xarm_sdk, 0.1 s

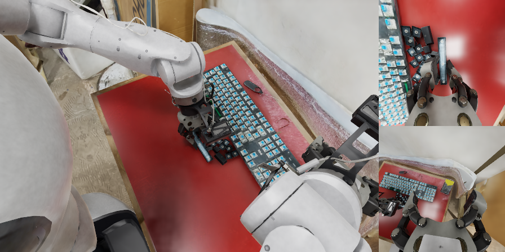R 485 -229 287, 82 12 -56, 15 -99 2, 121. L 377 49 13, -3 -43 -90, -100 7 -1, 17. Camera 166 -239 713, 27 43 -86, 85 -53 0
right.set_servo_cartesian([484.9, -229.0, 286.6, 177.9, -55.9, 10.5])
right.set_gripper_position(850)
left.set_servo_cartesian([377.2, 48.6, 13.1, -179.7, -25.6, -94.3])
left.set_gripper_position(122)

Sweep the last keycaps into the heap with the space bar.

left.set_servo_cartesian([377.4, 50.8, 12.1, -179.7, -25.0, -94.4])
left.set_gripper_position(0)
